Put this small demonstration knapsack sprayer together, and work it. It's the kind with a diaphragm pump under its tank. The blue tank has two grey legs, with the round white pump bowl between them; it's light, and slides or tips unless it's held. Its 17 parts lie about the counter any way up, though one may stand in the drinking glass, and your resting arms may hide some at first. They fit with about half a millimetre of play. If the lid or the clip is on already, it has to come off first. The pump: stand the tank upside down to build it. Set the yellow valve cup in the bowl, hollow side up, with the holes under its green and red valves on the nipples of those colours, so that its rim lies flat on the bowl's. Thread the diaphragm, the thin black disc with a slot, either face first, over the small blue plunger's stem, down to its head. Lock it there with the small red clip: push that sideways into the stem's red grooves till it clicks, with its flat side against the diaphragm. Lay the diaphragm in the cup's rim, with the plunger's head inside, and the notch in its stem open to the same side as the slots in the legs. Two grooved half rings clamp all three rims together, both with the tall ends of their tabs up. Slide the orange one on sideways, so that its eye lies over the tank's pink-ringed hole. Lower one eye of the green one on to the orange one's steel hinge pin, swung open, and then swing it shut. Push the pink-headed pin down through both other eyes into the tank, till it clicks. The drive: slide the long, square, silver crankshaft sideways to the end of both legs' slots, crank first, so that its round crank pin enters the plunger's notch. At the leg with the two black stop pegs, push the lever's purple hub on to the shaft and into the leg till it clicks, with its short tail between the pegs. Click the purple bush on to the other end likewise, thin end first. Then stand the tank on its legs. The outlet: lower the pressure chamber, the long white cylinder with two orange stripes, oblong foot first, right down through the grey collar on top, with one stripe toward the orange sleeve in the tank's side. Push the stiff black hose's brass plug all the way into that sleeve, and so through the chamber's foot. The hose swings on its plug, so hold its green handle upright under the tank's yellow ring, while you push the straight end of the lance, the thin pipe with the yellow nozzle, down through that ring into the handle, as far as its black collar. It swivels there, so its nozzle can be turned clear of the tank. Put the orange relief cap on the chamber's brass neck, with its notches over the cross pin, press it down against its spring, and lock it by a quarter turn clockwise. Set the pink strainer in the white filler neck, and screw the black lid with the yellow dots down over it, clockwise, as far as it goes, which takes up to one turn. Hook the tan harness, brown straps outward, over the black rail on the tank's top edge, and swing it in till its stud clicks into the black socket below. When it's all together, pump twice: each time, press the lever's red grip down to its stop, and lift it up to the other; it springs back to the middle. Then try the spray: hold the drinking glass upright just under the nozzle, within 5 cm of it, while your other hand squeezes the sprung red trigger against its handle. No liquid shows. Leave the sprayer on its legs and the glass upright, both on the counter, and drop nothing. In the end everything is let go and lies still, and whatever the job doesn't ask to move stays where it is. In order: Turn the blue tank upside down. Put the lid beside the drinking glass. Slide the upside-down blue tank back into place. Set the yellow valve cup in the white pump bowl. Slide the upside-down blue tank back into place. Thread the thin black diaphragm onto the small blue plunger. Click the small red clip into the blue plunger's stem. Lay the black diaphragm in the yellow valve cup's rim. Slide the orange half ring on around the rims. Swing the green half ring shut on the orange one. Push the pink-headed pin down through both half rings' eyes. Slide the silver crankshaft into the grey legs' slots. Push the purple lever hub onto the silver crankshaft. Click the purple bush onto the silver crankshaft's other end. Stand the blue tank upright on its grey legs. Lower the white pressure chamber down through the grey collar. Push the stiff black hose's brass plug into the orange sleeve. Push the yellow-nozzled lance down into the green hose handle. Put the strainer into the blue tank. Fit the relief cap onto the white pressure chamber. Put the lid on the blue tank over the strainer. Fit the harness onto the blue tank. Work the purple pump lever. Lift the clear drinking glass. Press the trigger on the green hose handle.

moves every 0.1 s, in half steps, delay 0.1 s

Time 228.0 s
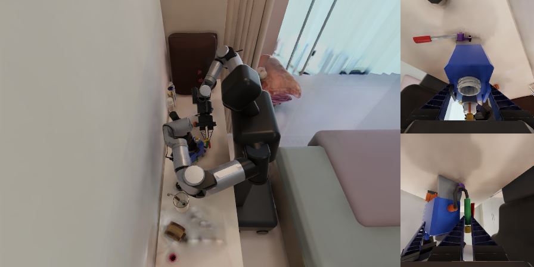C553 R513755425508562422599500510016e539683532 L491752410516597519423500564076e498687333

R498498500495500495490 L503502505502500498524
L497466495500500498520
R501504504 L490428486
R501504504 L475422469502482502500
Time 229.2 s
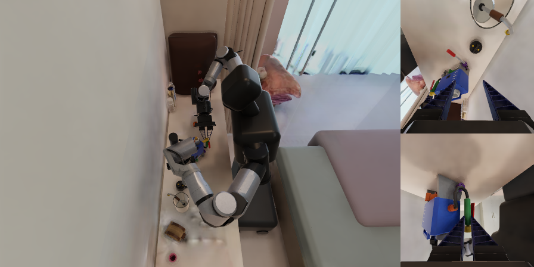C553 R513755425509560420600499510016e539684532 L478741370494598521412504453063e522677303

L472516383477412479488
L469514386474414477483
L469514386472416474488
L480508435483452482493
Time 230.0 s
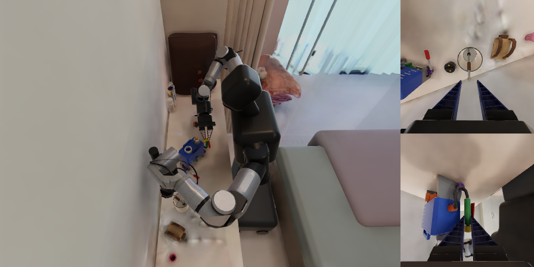C553 R513755425509560421599498510016e539684532 L472745343507600499464501407041e521677303

hold
L502518500502500500481
L504540499502500500481
L509552496498502498489
L509550498
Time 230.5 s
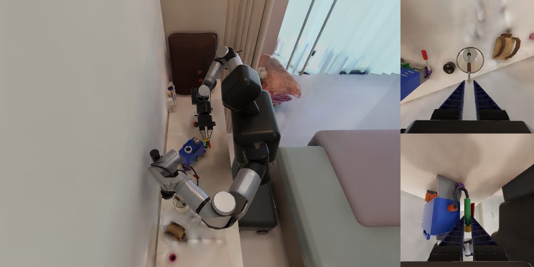C553 R513755425509560421599498510016e539684532 L472751343506600499464501407022e521678302

L506534501
L504518501
L500508500
L502504500
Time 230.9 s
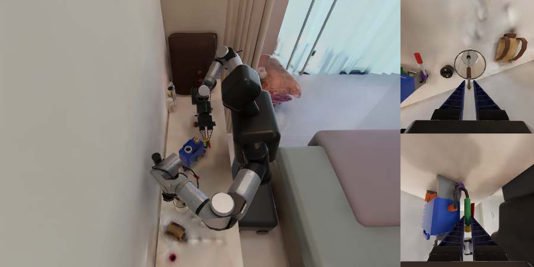C553 R513755425509560421599498510016e539684532 L473755343506600499463501407022e521680302

L502502500500500500478
L502502500500500500478
L500502500500500500490
L500502500500498500494
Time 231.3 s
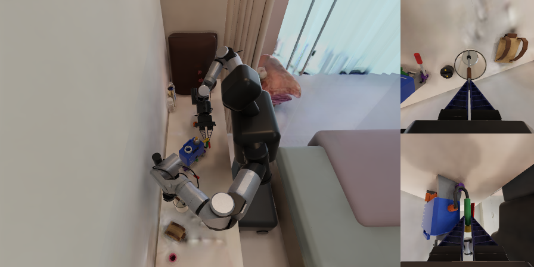C553 R513755425509560421599498510016e539684532 L473756343506600499463501407007e521680302

L500502500500498500495
L500502500500500500495
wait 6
L502484498
L502468498502500502494
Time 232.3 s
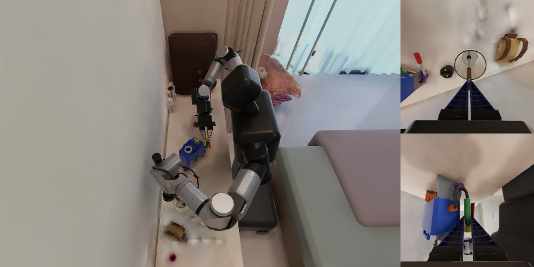C553 R513755425509560421599498510016e539684532 L473755343507600499464501407007e524679301

L500438498509500518494
L501422496512500533494
L505414493513500539494
L511414494511502537494
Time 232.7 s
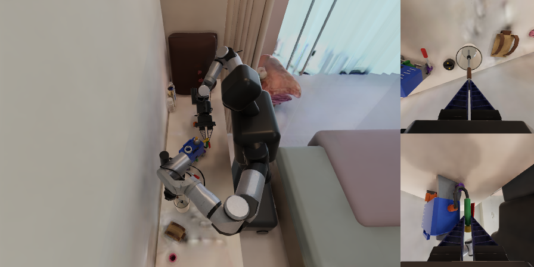C553 R513755425509560421599498510016e539684532 L473741342487599506464501407007e535672297

L520408494508502530494
L525402497509502526494
L535428539504540511494
L548462580497576495494
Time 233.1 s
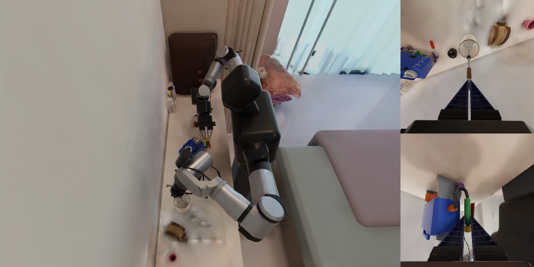C553 R513755425509560421599498510016e539684532 L479724343473595514453500412007e548666294

L553480604494592487494
L551482607492596486494
L550482611496598487494e372540543
L550480611500598488494e370542561
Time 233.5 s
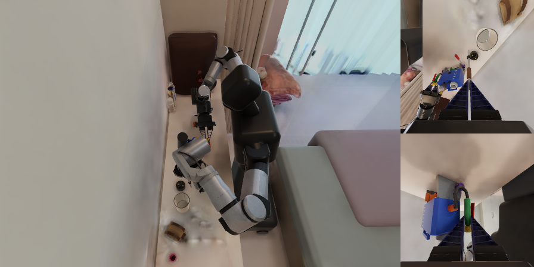C553 R513755425509560421599498510016e539684532 L490721365497598520407504464007e532669300

L547480613510596490494
L543476614516596491494
L542476612518598489494
L541476614520598490494
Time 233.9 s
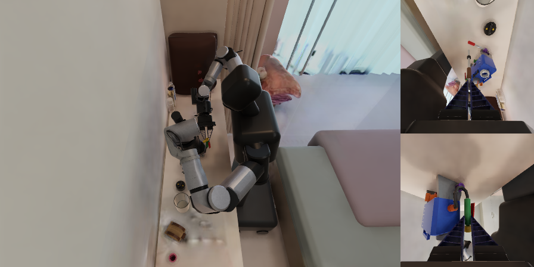C553 R513755425509560421599498510016e539684532 L500718389520595523407511536007e510676317

L541476614522596490494e431498625
L544476612522594490494e447488638
L540478612520594490494
L541478614518596489494
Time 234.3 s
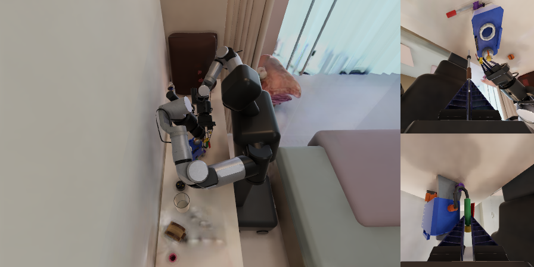C553 R513755425509560421599498510016e539684532 L509714412542590515456505590007e497677343

L530504587514570490494
L518528556509544496494
L506524523502520498494e503496535
L503504507e504488511
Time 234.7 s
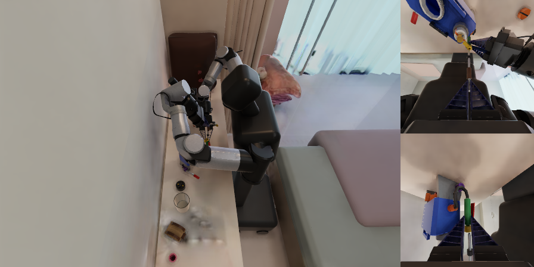C553 R513755425509560421599498510016e539684532 L514717425550587504494499600007e496675363

L496496499
hold
hold
hold
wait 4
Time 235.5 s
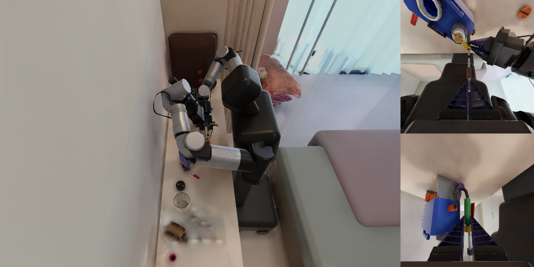C553 R513755425509560421599498510016e539684532 L514717425549587504493499600007e496674364

L498500500
L496502501498500500494
L498502502
Le504486501
L500506500e505482497
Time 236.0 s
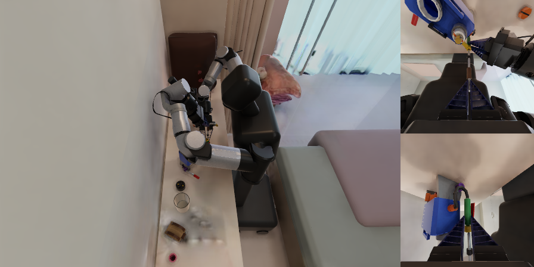C553 R513755425509560421599498510016e539684532 L514717425550587503493500600007e496674365

L496510499
L500512498
L502512500
L500512500e505482495
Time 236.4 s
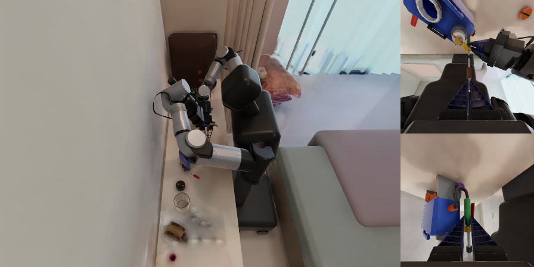C553 R513755425509560421599498510016e539684532 L513719425549587503493500600007e497672364

L500512500e507478495
L500506500
hold
hold
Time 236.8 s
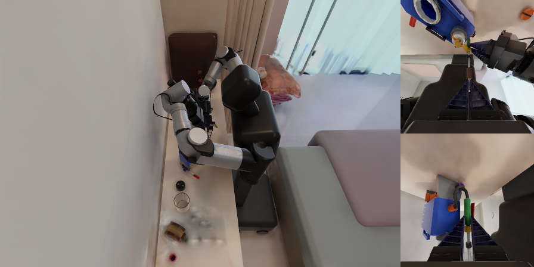C553 R513755425509560421599498510016e539684532 L513720425550587503493500600007e497670364

hold
L500508498
L500516498
L500520500
L500518500
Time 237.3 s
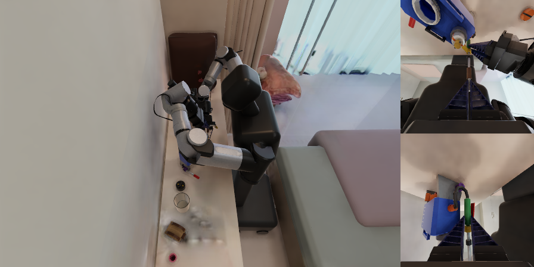C553 R513755425509560421599498510016e539684532 L513722425549587503493500600007e497670363

L500520500e502494498
L500522500e502494498
L500516498
L500512498
